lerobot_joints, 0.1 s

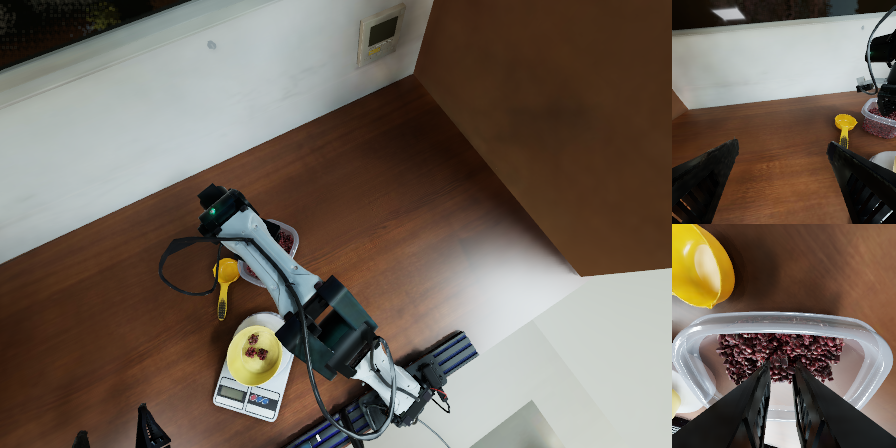R joints 16 133 116 -75 0 -21, 427 -120 65, -4 -1 -100, 62 -79 -1, 20. L joints -4 1 1 -6 2 6, 242 228 175, 99 -8 -11, -9 -99 -9, 96. Camera 229 -204 718, 26 -14 -95, -48 -88 0
{"right_j1.pos": 16.4, "right_j2.pos": 133.3, "right_j3.pos": 115.8, "right_j4.pos": -75.1, "right_j5.pos": 0.0, "right_j6.pos": -21.3, "right_grip.pos": 21, "left_j1.pos": -3.6, "left_j2.pos": 0.6, "left_j3.pos": 1.1, "left_j4.pos": -6.2, "left_j5.pos": 1.6, "left_j6.pos": 6.4, "left_grip.pos": 100}

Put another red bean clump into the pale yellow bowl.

{"right_j1.pos": 16.5, "right_j2.pos": 133.5, "right_j3.pos": 124.9, "right_j4.pos": -82.0, "right_j5.pos": 0.0, "right_j6.pos": -20.9, "right_grip.pos": 19, "left_j1.pos": -3.6, "left_j2.pos": 0.6, "left_j3.pos": 1.1, "left_j4.pos": -6.2, "left_j5.pos": 1.6, "left_j6.pos": 6.4, "left_grip.pos": 100}
